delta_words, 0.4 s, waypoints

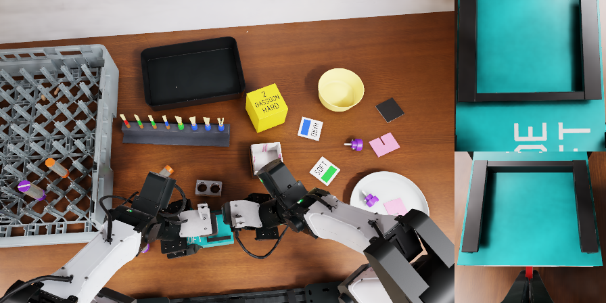R 15 886 158, -66 74 -9, -14 -1 99, 4. L -86 883 145, 49 87 6, 14 0 -99, 75. Camera 915, -1 93 36, 100 1 0

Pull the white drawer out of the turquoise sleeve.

R right 15 up 4 away 4 tipaway 1 tipleft 1 close 4 L up 1 tipright 1 close 42
